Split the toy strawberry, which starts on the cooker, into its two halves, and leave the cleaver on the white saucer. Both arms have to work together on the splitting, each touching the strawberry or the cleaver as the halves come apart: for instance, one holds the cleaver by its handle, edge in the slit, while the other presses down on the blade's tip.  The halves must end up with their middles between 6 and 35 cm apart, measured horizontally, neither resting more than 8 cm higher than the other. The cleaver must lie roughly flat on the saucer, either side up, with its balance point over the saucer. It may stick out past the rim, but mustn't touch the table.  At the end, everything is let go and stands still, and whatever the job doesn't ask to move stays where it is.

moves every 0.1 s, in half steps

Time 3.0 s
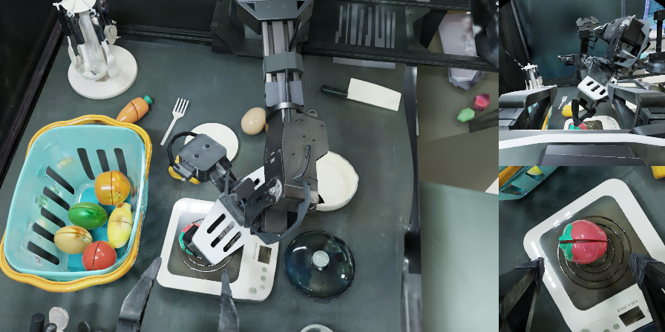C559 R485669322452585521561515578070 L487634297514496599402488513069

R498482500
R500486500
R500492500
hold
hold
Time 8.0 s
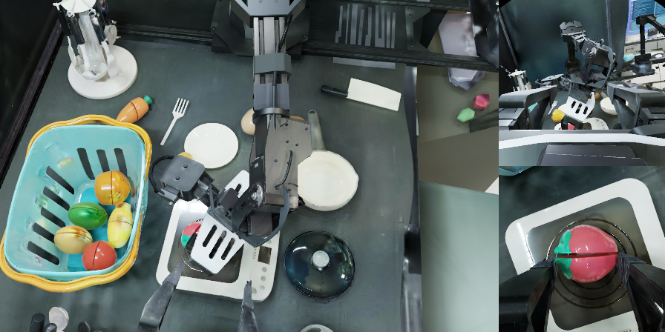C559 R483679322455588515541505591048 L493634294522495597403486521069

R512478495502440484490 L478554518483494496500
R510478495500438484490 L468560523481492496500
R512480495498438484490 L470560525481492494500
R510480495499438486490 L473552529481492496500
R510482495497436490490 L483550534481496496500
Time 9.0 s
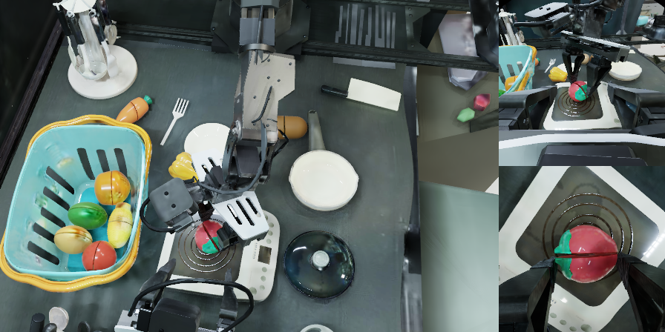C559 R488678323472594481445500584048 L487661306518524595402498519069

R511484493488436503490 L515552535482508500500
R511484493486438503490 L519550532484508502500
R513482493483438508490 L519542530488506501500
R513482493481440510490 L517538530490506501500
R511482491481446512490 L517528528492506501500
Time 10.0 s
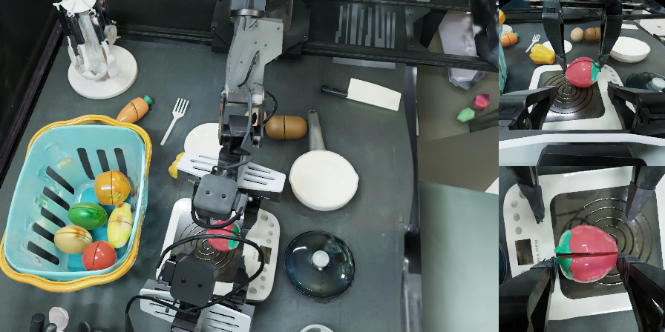C559 R492677323486588454403497524048 L491676316523538590403501524069

R501486492 L507494511
R499486490 L507492507
R499486490 L507492505
R499486490 L506490503
R499486490 L504490504
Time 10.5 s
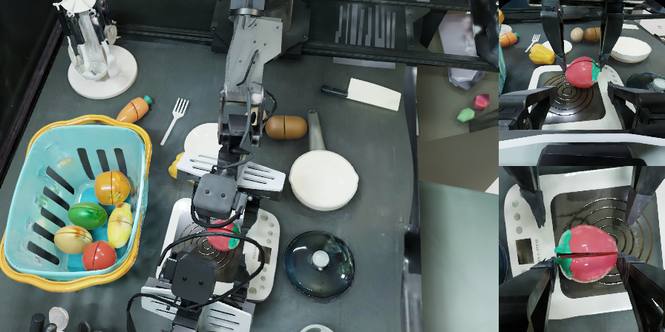C559 R492677323486588454403498524048 L491677317523538590403501524069

R501488490 L504490504
R501492492 L504492504
R499492494 L502492504
L500492504
L498494502
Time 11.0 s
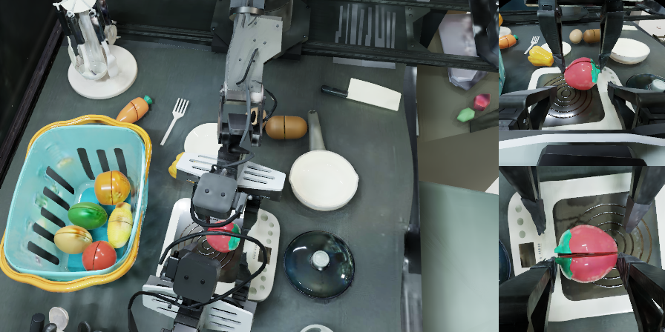C559 R492675322486587452403498524048 L492676317523537590403501525069

hold
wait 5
L499496510
L504492518
L504490520498500500493
L506494518498500498493
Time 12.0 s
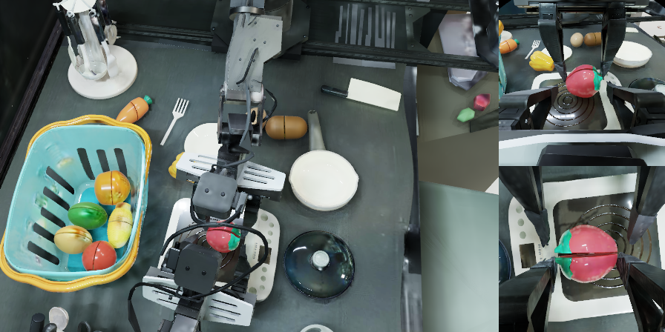C559 R492675322486587452403498524048 L492675320523537590403499525067

L505498508498500498491
L506498503498502498494
L506502501
L504502500
hold
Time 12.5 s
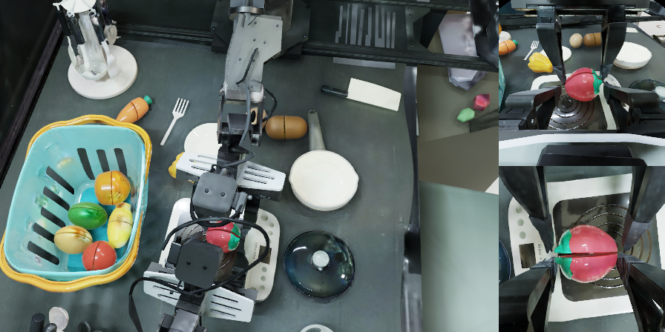C559 R492675322486587452403498524048 L492674321523537590403499526058

hold
L502500500500500498460
L500498502500498500460
L500500502500498500460
L500502500500500500460
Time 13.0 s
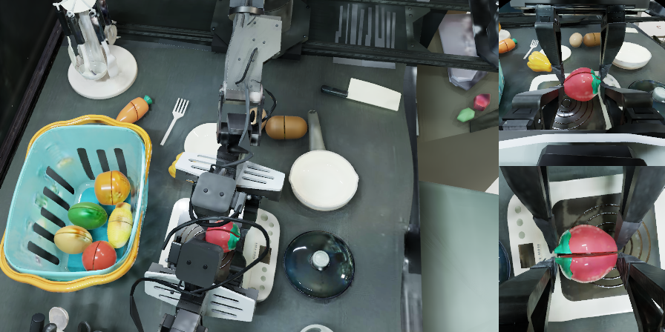C559 R492675322486587452403498525048 L493674321523538590403500525048

L500500500502500500460
L500500500502500500460
hold
hold
hold
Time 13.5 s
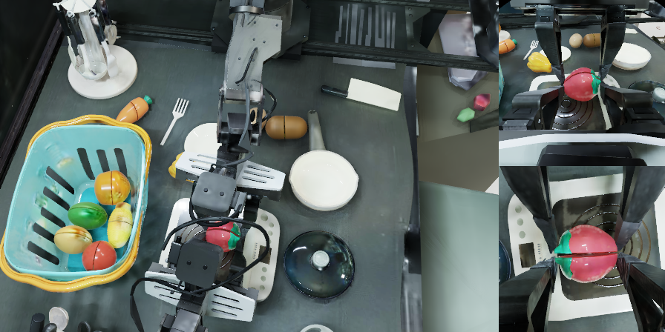C559 R492675322486587453403498525048 L493674321523537590403500525048

hold
hold
hold
R500502502 L498500498
R500502504 L497500494
R501504510 L497502490
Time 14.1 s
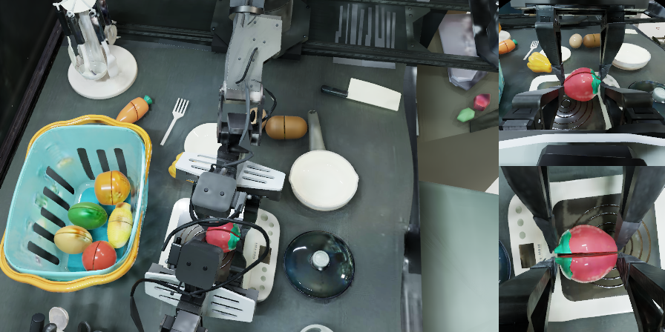C559 R492675322486587452403498524048 L493674321524537590403501525048

R501504514 L497504486
R502512520 L496512482
R504522524 L496522480
R505530526 L496530480
R504528520 L494534482
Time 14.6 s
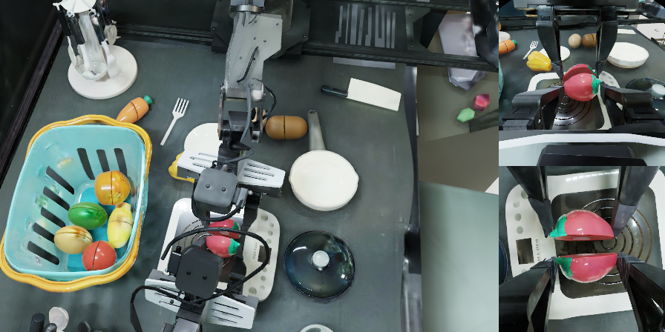C559 R492677324486586451403498524048 L493675319524535591403500526048

R504528516 L495528488
R501526514 L495524490
R503522512 L497518492
R503520512 L497512492
R503522514506502499523 L497512490494500501523
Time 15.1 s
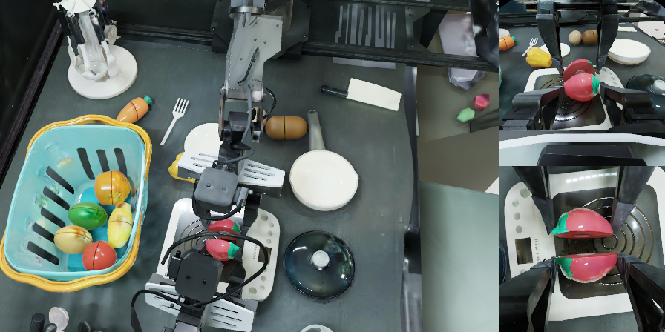C559 R492677324486585450403498524049 L493678319524535591403500525049

R503522514506502499523 L497510492496500500523
R503522514506500499519 L497512490494500501519
R505518510 L497508494
R503510506 L500506496
R504506504 L500504496
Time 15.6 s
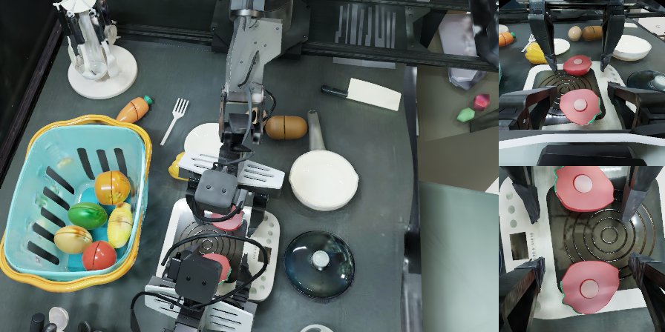C559 R492680325486586451403498525069 L492679318524537590403500526069

R504504504
hold
hold
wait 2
R503476510 L502484496
R508448519502498500500 L499470492
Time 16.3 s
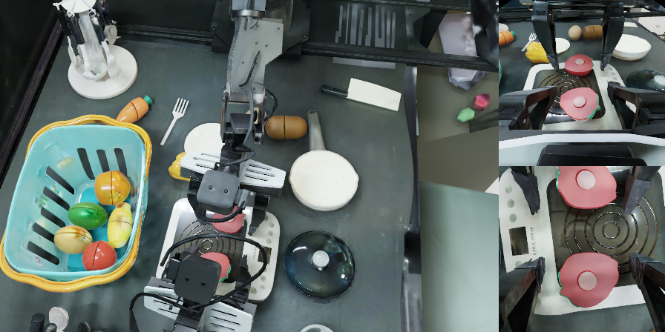C559 R493680327486587453403497524069 L492678317524538589403501525069

R541436546504482502500 L500444484506500501500
R571436565508468503500 L498424480510500501500
R597456583513458505500 L506404477522502502500
R603472590513454505500 L512396475532504503500
R602488594513452505500 L514402479534504503500
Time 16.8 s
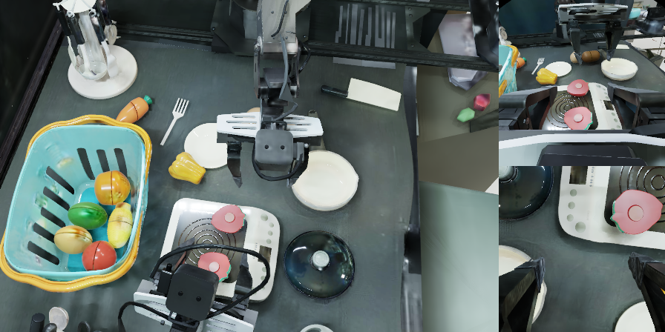C559 R510672342495591459400493496069 L492660312524525594403497526069

R596494597513450505500 L516414480532504503500
R594500597512450503500 L517438486524504504500
R590502600510452503500 L515456492518504502500
R586506600510452503500 L510476497512502501500
R584508600510450503500 L506490499
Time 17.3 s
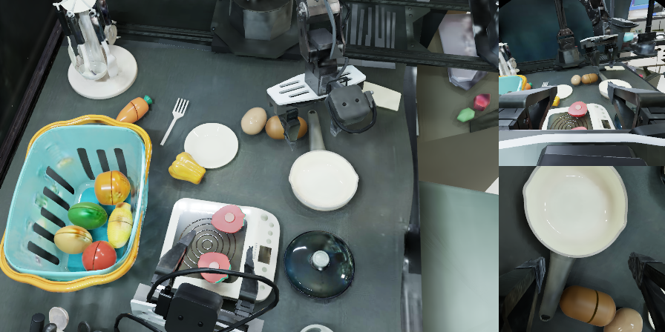C559 R530673364506595468410492457069 L494649310525511596404492526069

R582512600510448503500 L506498501
R578514599510450503500 L506500501
R574514599510448503500 L506500501
R570514598510448503500 L506502501
R568512596510448503500 L504502502
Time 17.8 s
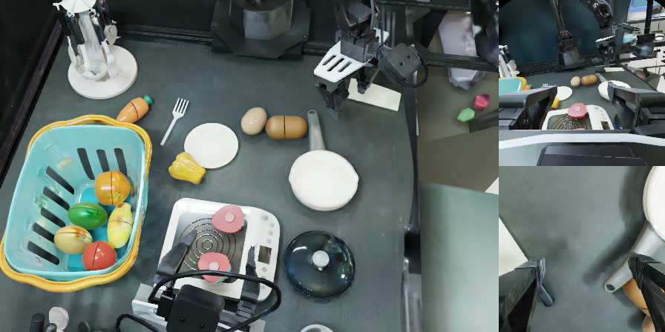C559 R548676385515597480435494424069 L495648310525510596404491526069

R566514594511448505500
R559514589511450505500
R554512581511452505500
R540510562509464505500
R529510547506474503500
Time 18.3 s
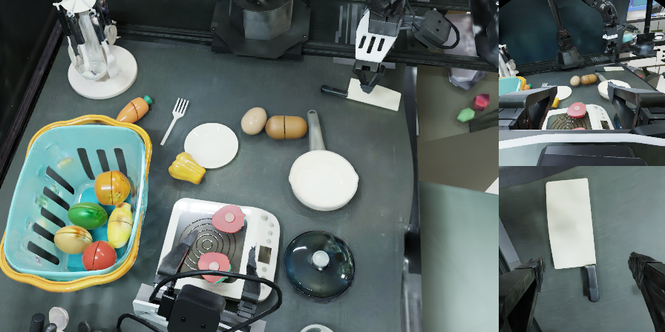C559 R560677402517598491465497406069 L495649310526510596404491526069

R515508527504486504500
R505506510502496502500
R500506502
R498506500
R498504500
R498506502
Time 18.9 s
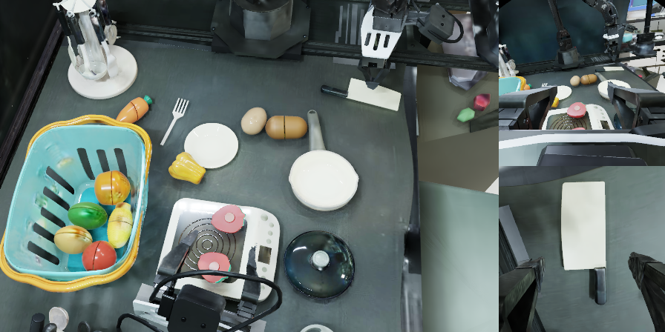C559 R561678404516598492470498405069 L495649310526510596404491526069

R498504502
hold
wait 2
R480512500502496500500
R460522498500494500500
R441530494500494500488
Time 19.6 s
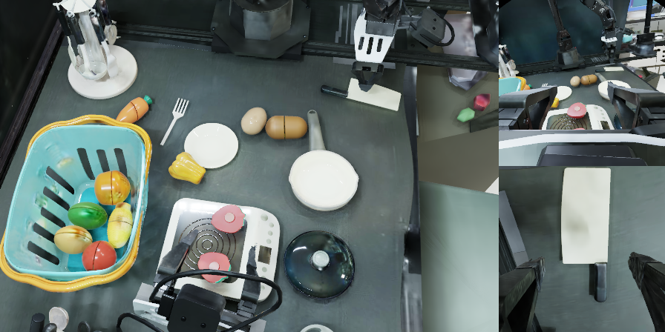C559 R557681405515599495474499404067 L495649310526510596404491526069

R433532493498496498488
R441534494498498498484
R449536495498500498490
R470538497500500498488
R482540498500502498493
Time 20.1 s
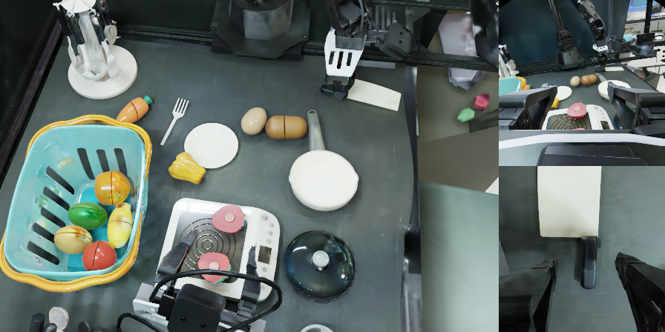C559 R547689405516599494477498403045 L495649310526510596404491526069

R494532499
R496524498
R496514498502500500493
R496508498502500500493
R496502498
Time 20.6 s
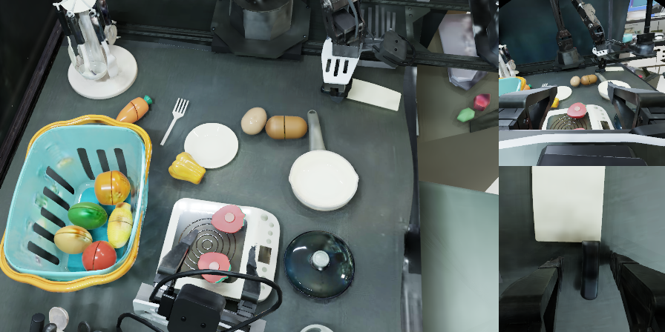C559 R546693405517598495477499403036 L495649310526510596404491526069

hold
hold
hold
R498500498500502500464
R500500498500502500464
R500500500500500500478
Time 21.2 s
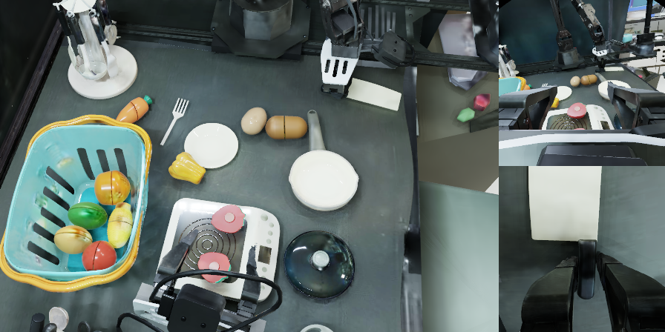C559 R546693404517598495476499403014 L495649310526510596404491526069

R500500500500500500487
R500500500500500500487
R500500500500500500487
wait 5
R500482500
R498462500
R481440488498510498490
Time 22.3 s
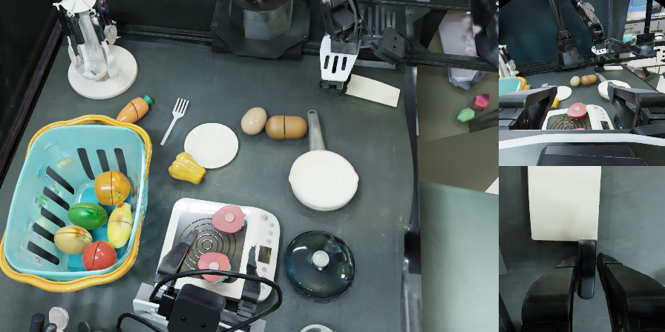C559 R545690406516599496476500403014 L495649310526510596404491526069

R465428475494518499490
R442434464494528497490
R427444457491534495490
R421450452489538495490
R419452450489538495490
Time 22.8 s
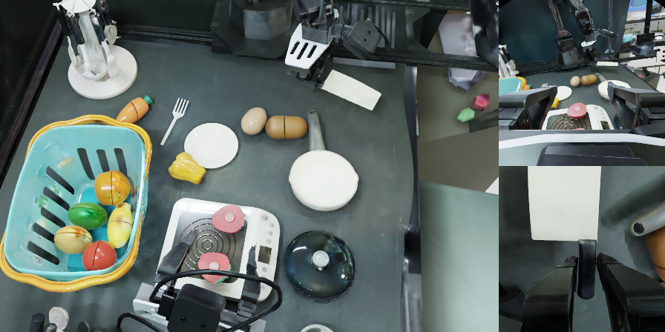C559 R530679399516598489454498411014 L495649310526510596404491526069

R420446446486534497490
R418440442484534498490
R414444440486532499490
R408450441488532501490
R402470445494532501490
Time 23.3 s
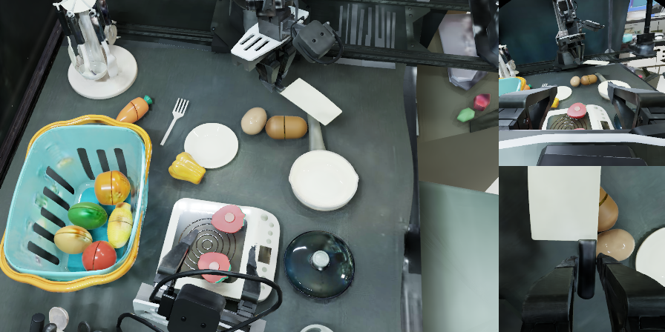C559 R513671389513597479435492425014 L495649310526510596404491526069

R397492450500532500490
R393516458506532499490
R392530462510532499490
R405536471510528499490
R415536474508524499490
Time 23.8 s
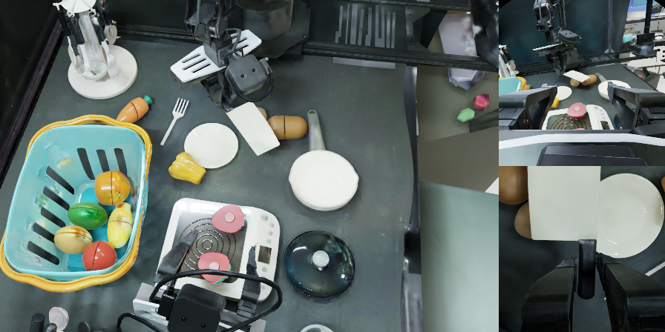C559 R491676383508598483418497443014 L495649310526510596404491526069

R436528478504516500490
R450520483502510500490
R470506485
R486496485
R495492488
